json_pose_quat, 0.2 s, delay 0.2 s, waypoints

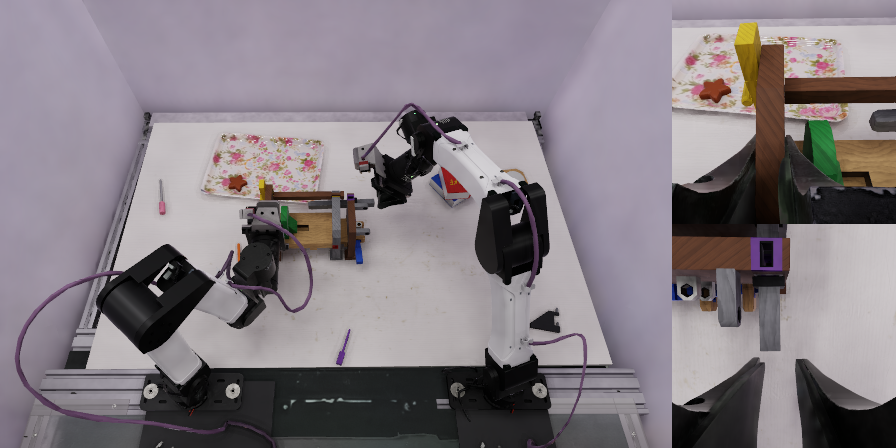R 404 -83 108, -1 64 -77, 100 3 1, 22. L 350 164 126, 100 2 1, 2 -100 -1, 14. Camera -189 24 952, 53 -1 -85, 0 -100 0
{"right": {"position": [0.404, -0.083, 0.108], "rotation": [0.242, -0.655, -0.675, -0.241], "gripper": 0.022}, "left": {"position": [0.350, 0.164, 0.126], "rotation": [0.012, -0.703, -0.004, -0.711], "gripper": 0.014}}

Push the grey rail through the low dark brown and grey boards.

{"right": {"position": [0.395, -0.095, 0.114], "rotation": [0.242, -0.662, -0.670, -0.231]}, "left": {"position": [0.350, 0.163, 0.126], "rotation": [0.008, -0.703, -0.001, -0.712], "gripper": 0.000}}
